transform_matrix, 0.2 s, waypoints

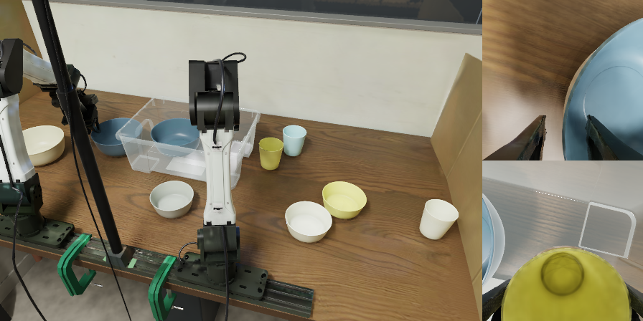R 448 -104 112, 40 9 -91, 21 -98 0, 76. L 396 331 67, 36 -10 -93, 21 -96 18, 33. Camera -438 -412 728, 76 21 -62, 27 -96 1
right matrix: 0.891 0.209 0.403 0.448 0.188 -0.978 0.091 -0.104 0.413 -0.005 -0.911 0.112; gripper: 0.076
left matrix: 0.907 0.213 0.364 0.396 0.264 -0.960 -0.097 0.331 0.329 0.184 -0.926 0.067; gripper: 0.033

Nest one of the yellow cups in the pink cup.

right matrix: 0.892 0.209 0.402 0.448 0.188 -0.978 0.092 -0.104 0.412 -0.006 -0.911 0.112; gripper: 0.062
left matrix: 0.909 0.212 0.358 0.399 0.262 -0.960 -0.096 0.330 0.324 0.182 -0.929 0.067
